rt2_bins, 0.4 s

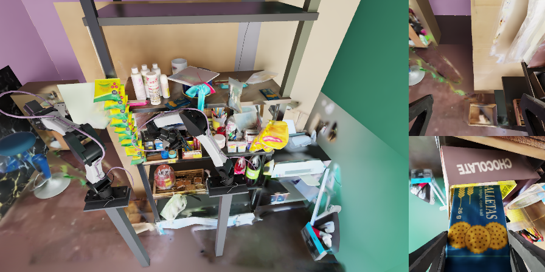R 244 -87 513, 31 -61 -73, 95 21 23, 59. L 273 470 692, 83 -2 -56, -1 -100 3, 90. Camera -606 -110 1281, 75 -10 -65, -13 -99 0

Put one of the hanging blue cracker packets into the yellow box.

0 128 128 128 129 128 128 1 128 128 128 128 128 128 0
